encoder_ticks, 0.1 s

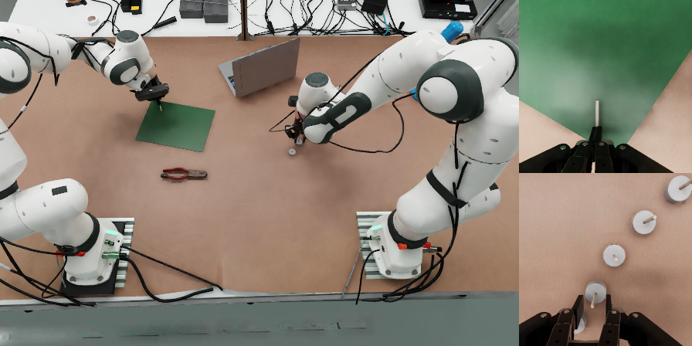R joints 16 19 21 -139 -15 157 50, 382 -222 35, -1 0 -100, -1 -100 0, 31. L joints 23 42 -36 -111 41 142 120, 593 376 16, -1 0 -100, -32 95 0, 2. Camera -222 -25 1076, 40 -3 -91, -3 -100 2
2225,2267,2286,464,1874,3833,2621,31,2307,2531,1633,785,2515,3658,3411,2

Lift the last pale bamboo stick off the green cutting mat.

2222,2259,2290,463,1877,3828,2618,32,2307,2531,1633,785,2515,3658,3409,0
